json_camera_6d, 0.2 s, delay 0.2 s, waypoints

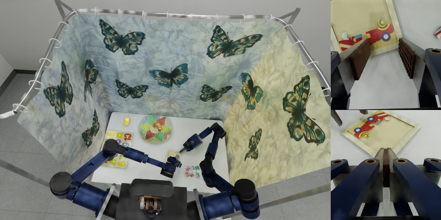R 127 325 1440, -70 63 33, -44 -75 50, 0. L 74 395 1380, 10 31 95, 87 44 -24, 38. Camera 1390, 2 -57 -82
{"right": {"position": [0.127, 0.325, 1.440], "rotation": [-0.559, -0.207, -0.803, -0.440, -0.746, 0.499], "gripper": 0.000}, "left": {"position": [0.074, 0.395, 1.380], "rotation": [0.487, -0.844, 0.224, 0.867, 0.438, -0.236], "gripper": 0.038}}

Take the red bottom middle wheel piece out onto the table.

{"right": {"position": [0.128, 0.327, 1.441], "rotation": [-0.561, -0.206, -0.802, -0.444, -0.743, 0.502], "gripper": 0.000}, "left": {"position": [0.042, 0.372, 1.392], "rotation": [0.256, -0.938, 0.234, 0.966, 0.241, -0.089], "gripper": 0.039}}
